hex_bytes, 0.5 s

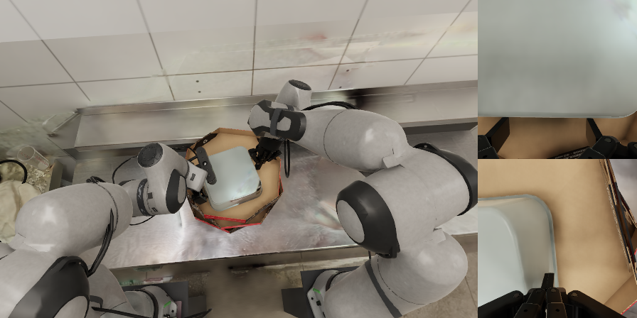R 62 960 417, -29 90 -31, 89 38 25, 0. L -141 971 341, 24 97 10, 35 0 -94, 88. Camera 1213, -1 91 42, 100 1 0

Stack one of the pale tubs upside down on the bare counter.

7DB6C68407F27FC80DFFC9117DA7A07FE7F97FE006
